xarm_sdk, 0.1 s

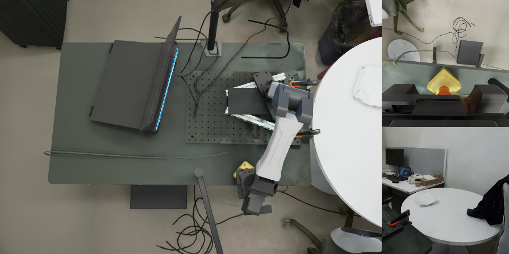R 239 -215 180, -1 1 -100, -29 -96 0, 46. Camera 217 -417 1300, -18 6 -98, 37 93 -1
arm.set_servo_cartesian([239.4, -215.3, 180.3, -179.7, 0.8, -17.1])
arm.set_gripper_position(533)

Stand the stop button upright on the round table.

arm.set_servo_cartesian([239.5, -215.1, 174.4, -179.6, 0.8, -17.1])
arm.set_gripper_position(19)
